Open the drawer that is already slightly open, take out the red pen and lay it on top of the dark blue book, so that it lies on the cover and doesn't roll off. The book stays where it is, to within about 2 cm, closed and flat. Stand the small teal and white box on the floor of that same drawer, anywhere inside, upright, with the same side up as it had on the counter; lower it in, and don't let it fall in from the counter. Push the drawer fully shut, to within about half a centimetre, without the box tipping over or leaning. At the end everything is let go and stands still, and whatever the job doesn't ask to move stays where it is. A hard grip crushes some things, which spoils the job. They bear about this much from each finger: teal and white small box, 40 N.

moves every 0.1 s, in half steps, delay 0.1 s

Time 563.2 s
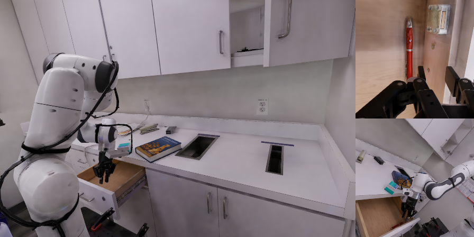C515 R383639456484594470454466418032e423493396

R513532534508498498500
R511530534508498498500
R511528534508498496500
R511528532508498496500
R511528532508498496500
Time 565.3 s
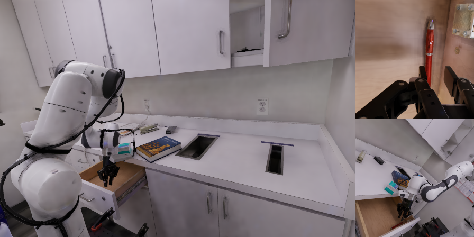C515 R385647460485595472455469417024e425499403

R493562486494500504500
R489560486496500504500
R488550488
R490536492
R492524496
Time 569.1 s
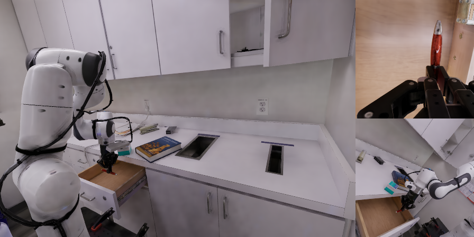C515 R388627469492599492452489413011e415487387

R531382481512498488490
R525410479508498490490
R517446477502498494490
R509472476
R503488478
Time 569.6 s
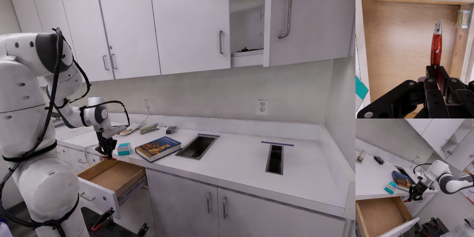C515 R392609470501600501451501413011e401479370

R499494480494498504490
R497494484494498504490
R497492486494496504490
R500492488
R500492492
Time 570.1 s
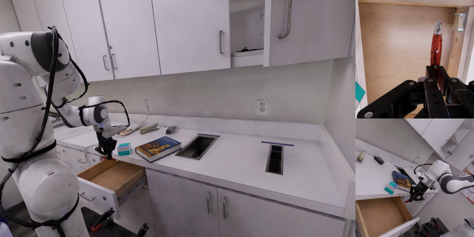C515 R393609468500600500452500412011e400479368

R498494498
hold
hold
hold
hold
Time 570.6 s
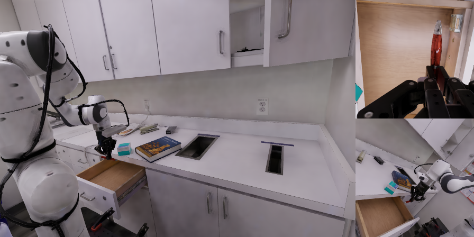C515 R393608467500600499453499412011e399479367

hold
R519486513500498500490
R537472525500494500490
R557460538500490500490
R572454547502488500490
R578454551502488500490
R580462551500486500490
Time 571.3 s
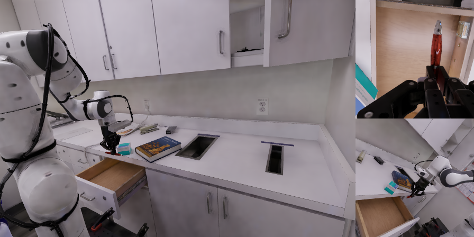C515 R400602472499600500457499410011e401479368

R582470553498486498490
R584480557498484498490
R564492548498488498490
R566500550498488500490
R570504551498486500490
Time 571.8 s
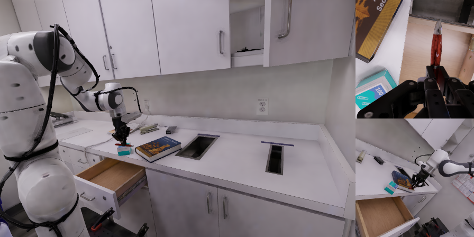C515 R414595479499600501463500407011e405479370

R582504557498486498490
R568508548498488498490
R570512549498488498490
R574516553496488498490
R582516559496486498490
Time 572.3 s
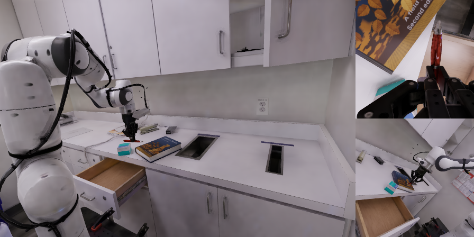C515 R426593487499600501470501405011e413481376

R568518550498490500490
R572520553498490500490
R578520553498488498490
R586520559496486498490
R570520549496490498490
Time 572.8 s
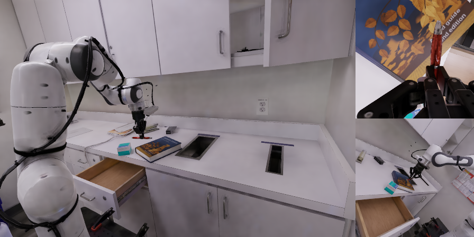C515 R438592494499600501477501403011e421485382

R572534551496488498490
R574546553498486498490
R578552555498486498490
R564550546498490498490
R547562536496492496490
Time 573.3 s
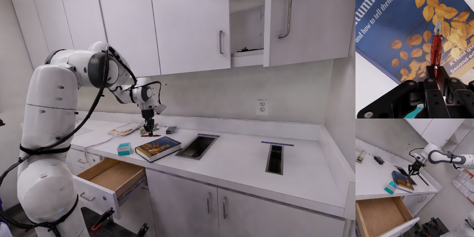C515 R450593502498600502484502401011e428490388

R531568525496496496490
R521572519496496496490
R519568517496498496490
R517562519498498494490
R517556519500498494490
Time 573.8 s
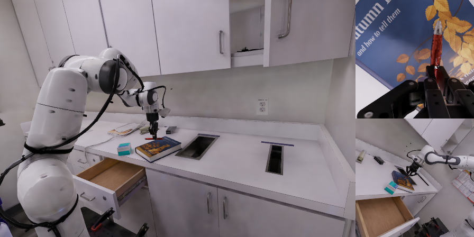C515 R454600504497600500485500401011e433495393

R515554519500498492490
R515552519502498492490
R515552519502498492490
R515552519502500494490
R515548517502500494490
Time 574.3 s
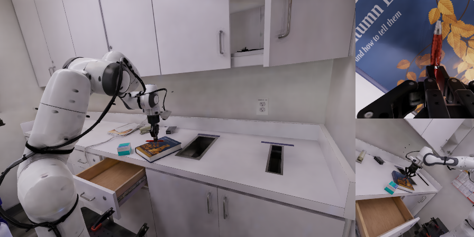C515 R455604504497600500486499401011e434496394

R513542518502500492490
R511538518502500492490
R511534518502498492490
R511534518502500492530
R511534516502500492530
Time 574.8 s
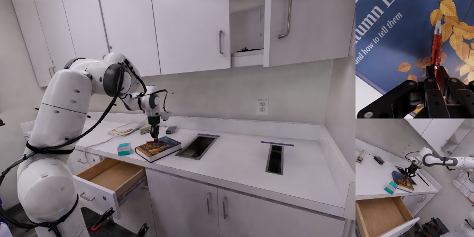C515 R455605505497600500486499401012e435497395

R507532514500500494528
R502522510500502498519
R502510506500502500509
R502500502
R504496500
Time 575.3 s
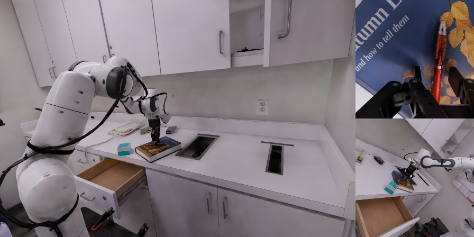C515 R456610507499600500486500401041e435499397

R502494498
R500496496
R498498494
R498498494
R498498494
R498498494
R498498494
R498498494
R498498494
R498498494
R498498494
R498498494
R498498494
R498498494
R498498494
R498500496
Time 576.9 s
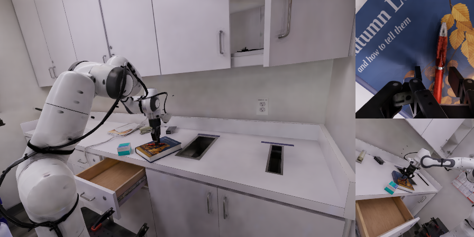C515 R457609507500600500486500401040e435499397

hold
hold
hold
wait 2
R494476502500500500540
R488450502500498500540
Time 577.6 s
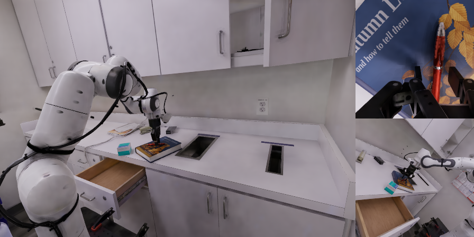C515 R456609506500600500486500401042e435499397

R462438505500494500540
R440434508500492500536
R426442511500490502526
R414468509500490502517
R408490509500490502508
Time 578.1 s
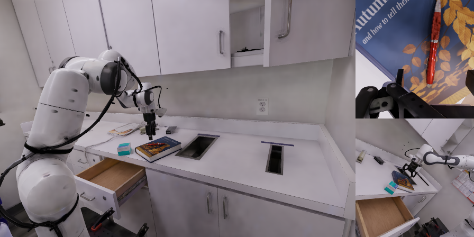C515 R448599507501600500491500400084e431495395

R402506508500490502500
R428510505500494502500
R428510509502494502500
R426508511502492502500
R415508515504490502500
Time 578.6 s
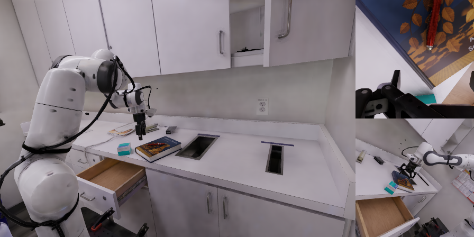C515 R433599507500600498497498400088e427494395

R432506515504494502500
R429506517506494502500
R427506519506492500500
R421508521506492500500
R433506521506494500500
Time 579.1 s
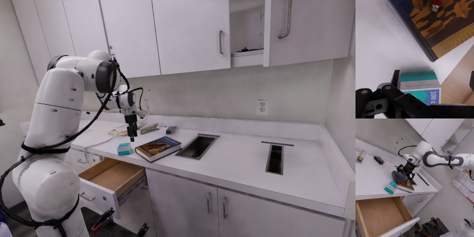C515 R418601508500600497503497400088e424494397

R441508520506494500500
R451508522506494500500
R457510522506494500500
R463510523506496500500
R467510523506496500500
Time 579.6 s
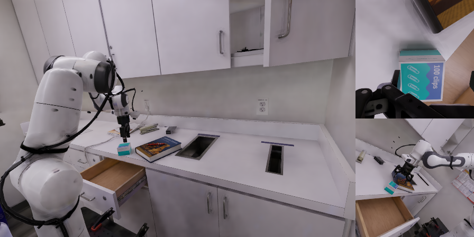C515 R407601508500600497507497400088e421494398

R473510525508496500500
R477512525508498500500
R479512525506498500500
R479512525506498500500
R477512525506496500500
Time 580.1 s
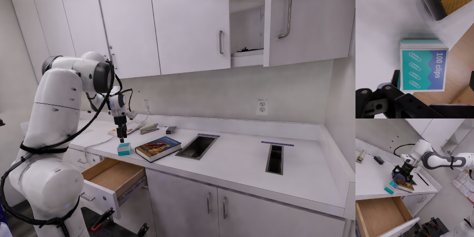C515 R403601508500600497509497400088e419494398

R483512525506498500500
R489510526506498500500
R495510526506500500500
R497510526506500500500
R497510526506500500500
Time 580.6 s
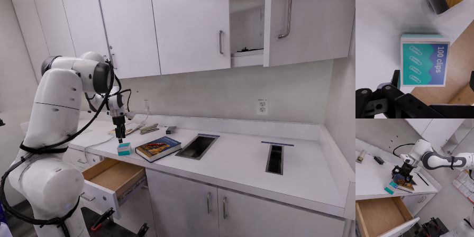C515 R400601508500600497510497401088e419494399

R497510526506498500500
R497510522
R499506518
R501502514
R502498510
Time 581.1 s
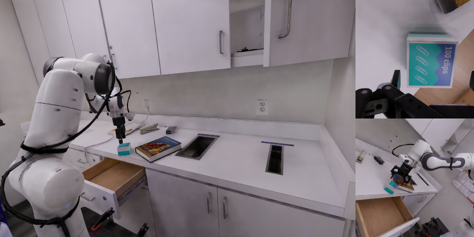C515 R400603510500600500511500401088e419495400

R502498506
hold
hold
hold
R500500496
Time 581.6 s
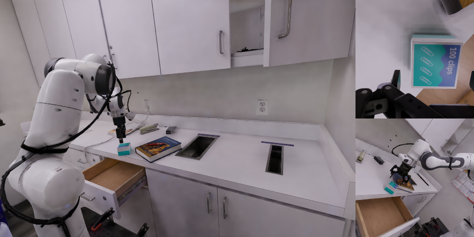C515 R400603512500600500510500401088e419495401

R502500496
R502500496
R502500496
R500500496
R500500496
R500500496
R500500496
R500500496
R500500496
R500500496
R500500496
R498512492500502500500
R498526490
R498550490
R498566496
R498570504
R496566508
R496550510
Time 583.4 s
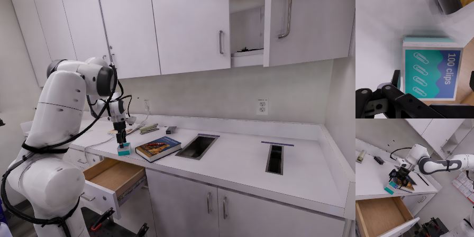C515 R400611509500600498511498401088e420497402

R496536510
R496520510504504500460
R496510510506504500460
R496504512506502500460
R498504510504502500460
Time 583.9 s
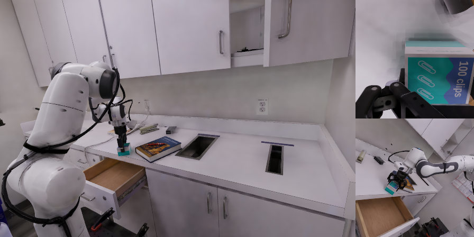C515 R400617509500600498510498401073e420499405

R498504510504502500460
R498504510504502500460
R498486510504502500460
R498470508
R500448506
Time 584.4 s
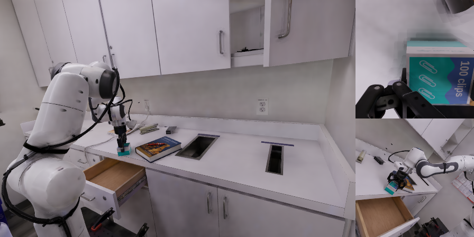C515 R400617509500600499510499400071e420499404

R500426506
R498422502
R496428494
R494448490
R492466488496500506490
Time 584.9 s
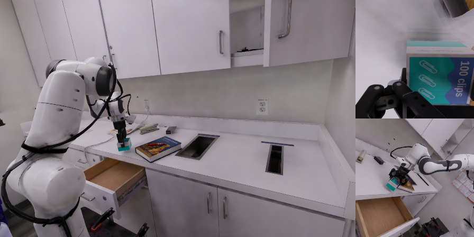C515 R401608512503600502509502400071e419496402

R492478488496500506490
R491484486494500506490
R491484486494500506490
R492484488494500506490
R494484492496498506490
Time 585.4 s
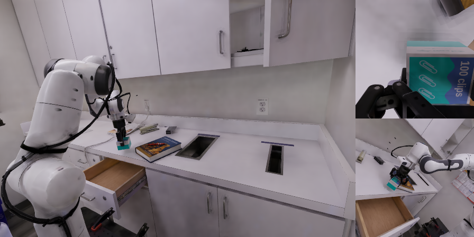C515 R400607511502600501509501400071e418496401

R498486496
R502490498
R502496498
hold
hold
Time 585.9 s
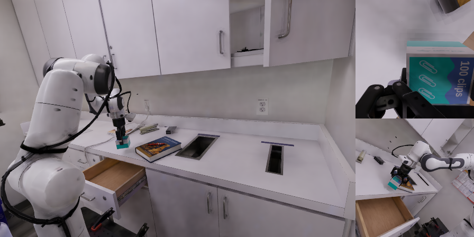C515 R400604510500600500509500400071e418495400

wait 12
R487502478500512500490
R474500455500524500490
R462498433502536498490
R455490420504542496490
R461486425506538496490
